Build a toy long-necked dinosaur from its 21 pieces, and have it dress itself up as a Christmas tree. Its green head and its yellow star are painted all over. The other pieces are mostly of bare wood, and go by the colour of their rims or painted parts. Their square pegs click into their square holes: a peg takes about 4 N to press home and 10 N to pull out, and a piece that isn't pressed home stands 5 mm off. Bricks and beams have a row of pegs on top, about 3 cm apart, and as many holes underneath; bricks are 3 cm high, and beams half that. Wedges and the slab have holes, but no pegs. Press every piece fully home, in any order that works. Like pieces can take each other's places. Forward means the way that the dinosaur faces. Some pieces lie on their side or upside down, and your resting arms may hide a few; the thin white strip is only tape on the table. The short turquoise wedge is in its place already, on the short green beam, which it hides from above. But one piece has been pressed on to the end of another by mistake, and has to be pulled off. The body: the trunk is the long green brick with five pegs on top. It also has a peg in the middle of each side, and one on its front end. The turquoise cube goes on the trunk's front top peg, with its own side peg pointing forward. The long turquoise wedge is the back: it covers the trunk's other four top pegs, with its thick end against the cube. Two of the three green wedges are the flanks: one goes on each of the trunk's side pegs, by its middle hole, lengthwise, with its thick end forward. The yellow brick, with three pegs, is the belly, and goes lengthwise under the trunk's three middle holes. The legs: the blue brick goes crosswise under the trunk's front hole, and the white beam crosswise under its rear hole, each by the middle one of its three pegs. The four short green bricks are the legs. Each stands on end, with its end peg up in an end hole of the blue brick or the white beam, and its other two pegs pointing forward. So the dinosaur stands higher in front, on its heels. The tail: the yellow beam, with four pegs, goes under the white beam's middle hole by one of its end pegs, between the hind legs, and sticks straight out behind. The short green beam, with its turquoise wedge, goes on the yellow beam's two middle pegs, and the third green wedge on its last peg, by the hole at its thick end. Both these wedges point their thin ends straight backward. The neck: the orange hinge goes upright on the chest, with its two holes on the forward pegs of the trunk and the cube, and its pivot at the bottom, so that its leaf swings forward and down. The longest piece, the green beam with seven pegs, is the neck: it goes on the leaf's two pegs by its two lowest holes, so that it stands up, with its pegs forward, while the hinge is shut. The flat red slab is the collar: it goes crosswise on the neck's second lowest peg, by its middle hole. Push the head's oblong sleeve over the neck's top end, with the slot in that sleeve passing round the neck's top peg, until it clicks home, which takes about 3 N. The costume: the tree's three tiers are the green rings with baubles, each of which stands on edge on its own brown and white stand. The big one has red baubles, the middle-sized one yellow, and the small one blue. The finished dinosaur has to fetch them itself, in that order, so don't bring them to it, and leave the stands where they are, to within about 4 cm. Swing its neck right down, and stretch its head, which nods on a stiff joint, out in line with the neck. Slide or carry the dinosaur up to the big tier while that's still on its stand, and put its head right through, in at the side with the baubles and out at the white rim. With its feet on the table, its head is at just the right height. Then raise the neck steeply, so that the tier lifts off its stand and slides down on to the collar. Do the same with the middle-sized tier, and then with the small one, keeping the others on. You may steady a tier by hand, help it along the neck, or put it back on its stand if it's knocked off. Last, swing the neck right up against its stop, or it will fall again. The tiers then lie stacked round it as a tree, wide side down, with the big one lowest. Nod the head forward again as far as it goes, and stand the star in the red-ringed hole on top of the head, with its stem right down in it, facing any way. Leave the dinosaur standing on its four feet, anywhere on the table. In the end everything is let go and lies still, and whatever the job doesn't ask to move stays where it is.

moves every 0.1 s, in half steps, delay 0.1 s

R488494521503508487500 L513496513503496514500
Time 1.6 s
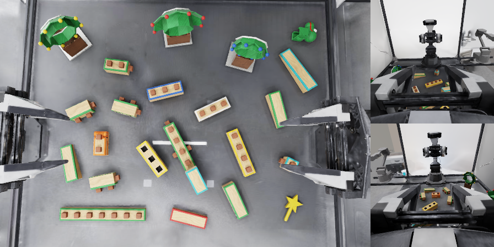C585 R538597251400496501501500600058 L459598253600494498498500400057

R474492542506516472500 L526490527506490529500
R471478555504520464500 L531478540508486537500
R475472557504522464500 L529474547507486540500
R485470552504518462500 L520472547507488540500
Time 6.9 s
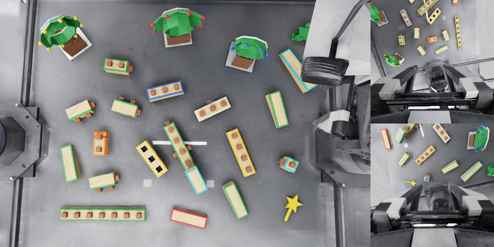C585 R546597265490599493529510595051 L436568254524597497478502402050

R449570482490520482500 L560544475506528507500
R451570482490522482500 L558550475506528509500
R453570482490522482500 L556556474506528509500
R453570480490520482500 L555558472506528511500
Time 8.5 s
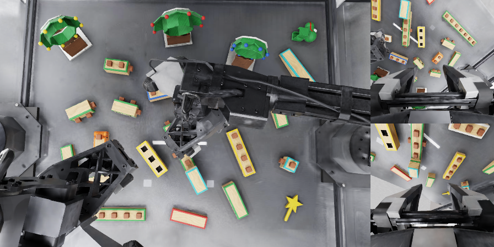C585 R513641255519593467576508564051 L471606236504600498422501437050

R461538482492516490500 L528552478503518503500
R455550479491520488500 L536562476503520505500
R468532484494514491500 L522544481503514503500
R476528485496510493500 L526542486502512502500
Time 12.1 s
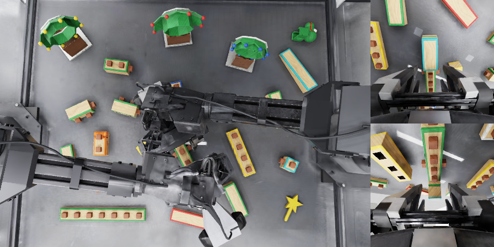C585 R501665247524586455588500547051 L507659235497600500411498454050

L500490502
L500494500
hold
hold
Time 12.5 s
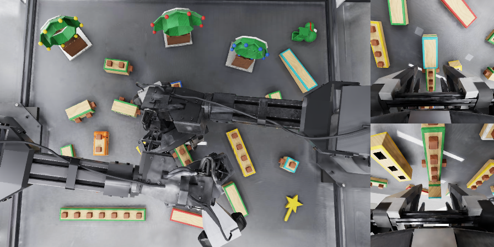C585 R501665247524586455588500547051 L507658235498600500411498454050

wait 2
R503506495498500498500
R506510489
R509516484
R511514485
R512516487
R510518492
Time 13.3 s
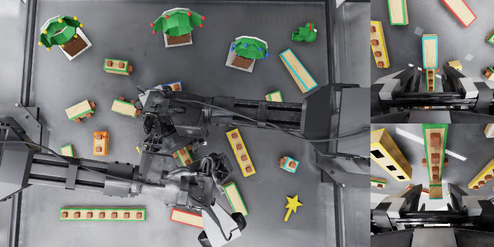C585 R502666245524586454588501547051 L507658235498600500411498454050

R510522492
R510522490
R512524487
R512524489
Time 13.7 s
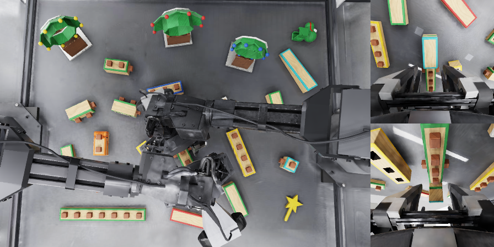C585 R502669243523586454588501547051 L507658235498600500411498454050

R512524489 L500508500
R512526489 L500516500
R512526489 L500520500
R512530489 L498526498
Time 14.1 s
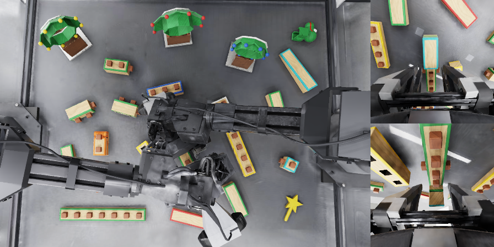C585 R503671242523586455589501546051 L507658235499600500411499454050

R514528489 L498528498
R514528491 L498528498
R513526493 L498526498
R513526493 L496530499
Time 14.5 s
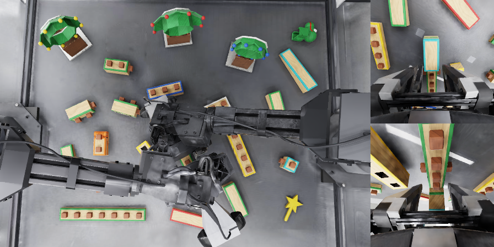C585 R504673240522586455589501546051 L508660235500600500411500454050

R513528493 L496536499
R513526493 L496532499
R513522495 L494530499
R512522497 L494528499
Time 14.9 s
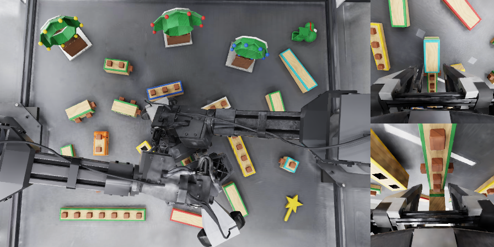C585 R504674239522586455589502546051 L508661235501600500411501454050

R514522499499498494500 L494528499
R512520499 L494528499
R512520499 L494528499
R510518498 L496520499
R508516500 L498512498
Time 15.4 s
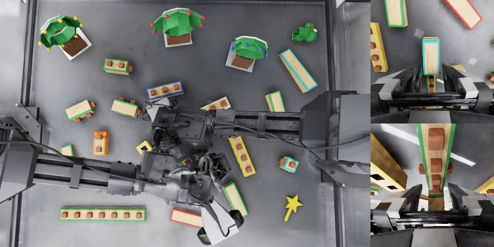C585 R505676239523586455588501547051 L507663235499600500411499454050

R504508499 L498506498
R502504500 L498504498
hold
hold
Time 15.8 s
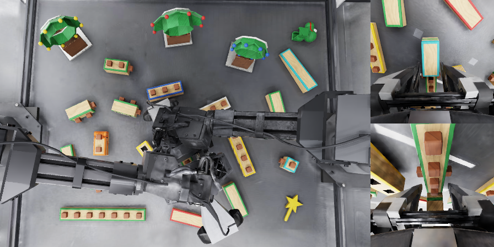C585 R505677239524586454588500547051 L507664235498600500411499454050

hold
R498500500500500500460 L500500498500500498460
R500500500500500500460 L500498498500500498460
R500500500500500500464 L500498500500500498464
R500498500500500500470 L502496500500500498470
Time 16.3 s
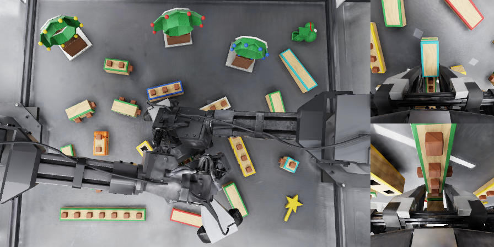C585 R505677239524586454588500547031 L507665235499600500411499454031

R500500502500502500470 L500496500500500500470
R500500500500500500470 L500498500500500500470
L502496500
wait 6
L502496500
hold
hold
hold
R503508503502500498490
R509518504
R512526508503500495490 L502496500
R514534509505498493490 L502492500500500498490
R516536509504498491490 L506488499499500496490
R519542510506498490490 L508478498499498494490
R519540510506498490490 L512472497498500492490
R516538509505498493490 L512466497498500490490
R519540510504498491490 L516458497497498488490
R519538510506498490490 L518450496497500488490
R517538511506498490490 L518450496497500488490
R519540510506498490490 L518450496499500488490
R517538511504498491490 L516456497497500488490
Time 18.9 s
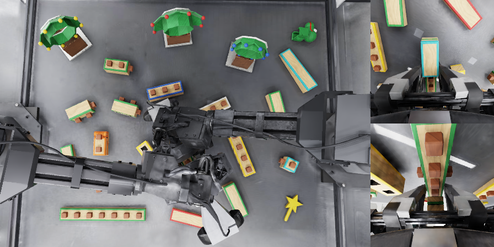C585 R505677239524586454588500547031 L507662235499600500411499454031

R519540510506498490490 L512460497498500490490
R516538509505498493490 L503468497499500494490
R517536511505498493490 L502474498
R511526506505498493490 L500476498500500498490
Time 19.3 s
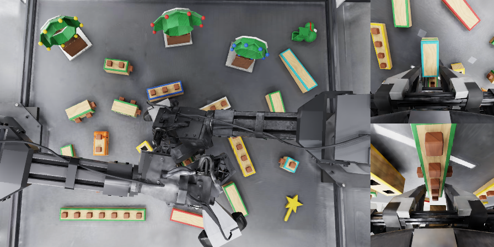C585 R505677239524586454588500547031 L508658235502600499411501454031

R508520507503500495490 L498480500
R507518505 L500482498500500500490
R507514505501500496490 L500484500
R505510503 L498488500500500500490
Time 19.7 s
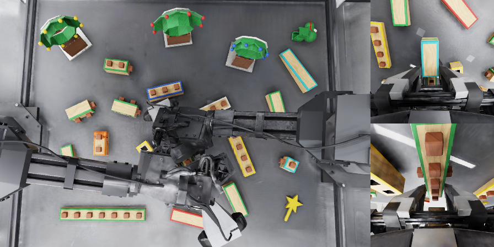C585 R505677239524586454588500547031 L508657235500600500411500454031

R500504502500500500490 L498492500
R500500498 L498494500500500502490
R500500500 L500494500
hold
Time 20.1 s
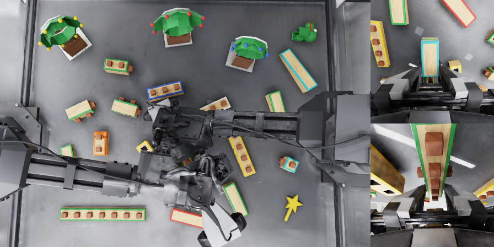C585 R505677239524586454588500547031 L507657235499600500411499454031

hold
hold
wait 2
R498500500500500500522
R500500500500500500522
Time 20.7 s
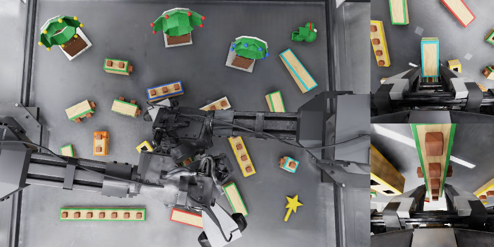C585 R505677239524586454588500547033 L507656235498600500411499454031

R500500500500500500519
hold
hold
hold
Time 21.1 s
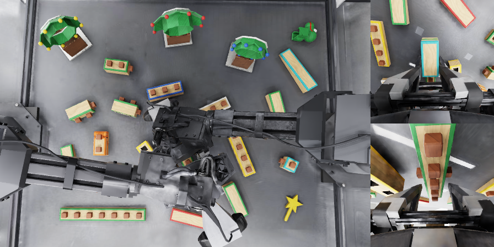C585 R505677239525586454588500547052 L507656235499600500411499454031

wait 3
R492474512 L498480490
R487450525 L497456478
R489446533501498504500 L491454451
R492452537501494506500 L487462429
R492454539502492510500 L484466419
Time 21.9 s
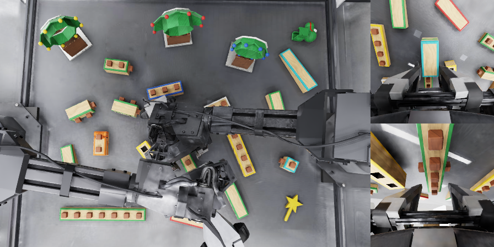C585 R505673241527585455587499549052 L506652230498600500412498453031

R492460528502494510500 L488476447
R498466527502488510500 L489480449
R502468530503482514500 L492476444
R506468536503480516500 L489476431
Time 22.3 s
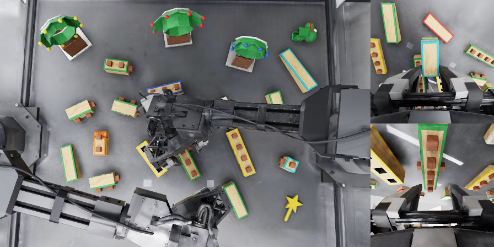C585 R505669246528586458582502557052 L504647217499600500412499453031

R504472528503488512500 L488490443
R511478532505480511500 L492498471
R521480538505470513500
R526480543506462517500 L502502510
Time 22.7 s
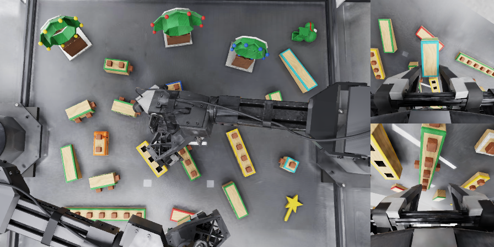C585 R506667249527588462575506566052 L502646209499600500411499455031

R528484545506462517500 L502502510
R526486545506462517500 L503502512
R526488545508462517500 L502502510
R528488545508462517500 L502502508
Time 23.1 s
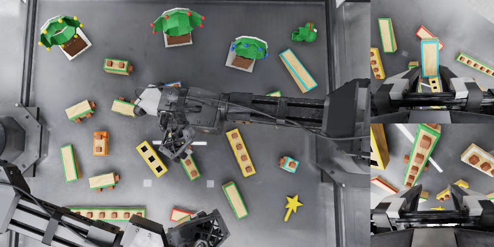C585 R510666255528592471554510583052 L502646209499600500411499454031

R526488545506462519500 L501502506
R526488543506462519500
R526490543506462519500
R528490545506462517500
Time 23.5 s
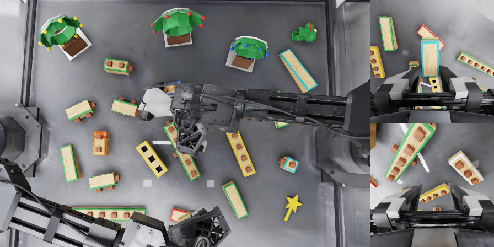C585 R515666262524595482527512596052 L503646210499600500411499454031

R528492545508462517500
R528492545508462517500
R528492543506462519500
R528494543506462519500
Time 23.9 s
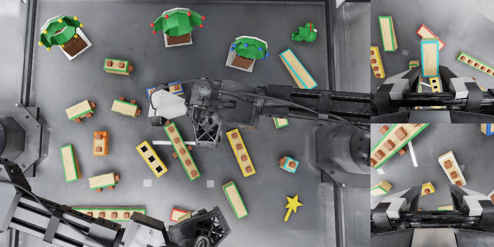C585 R520665267518598490500510599052 L503646210499600500411499454031

R528494545506462519500
R528496543506462517500
R526498543506462517500
R527504541505464515500
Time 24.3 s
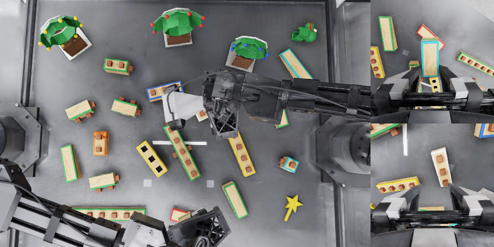C585 R524665273509600496474506596052 L503646210499600500411499454031

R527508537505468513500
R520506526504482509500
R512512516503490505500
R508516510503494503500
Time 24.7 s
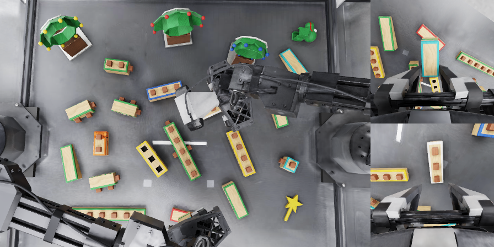C585 R527666277503600499460502592052 L503646210499600500411499454031

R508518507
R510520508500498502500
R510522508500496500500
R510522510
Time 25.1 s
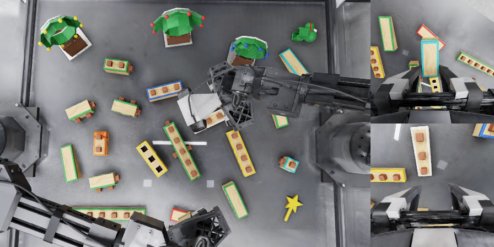C585 R527668278501600500457500590052 L503646210499600500411499454031

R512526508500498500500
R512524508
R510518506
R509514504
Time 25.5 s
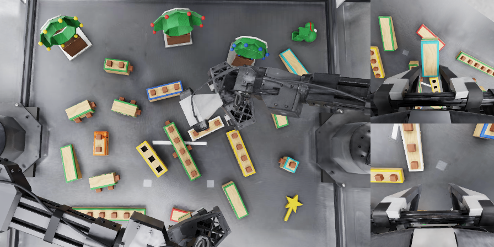C585 R527670278500600501456499590052 L503646210499600500411499454031

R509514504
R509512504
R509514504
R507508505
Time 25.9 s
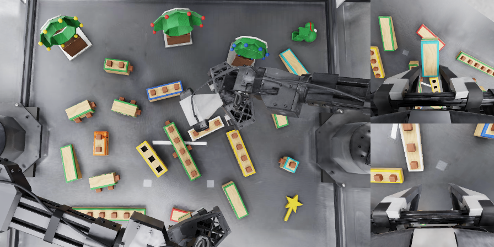C585 R527671278500600501456500590052 L503646210499600500411499454031

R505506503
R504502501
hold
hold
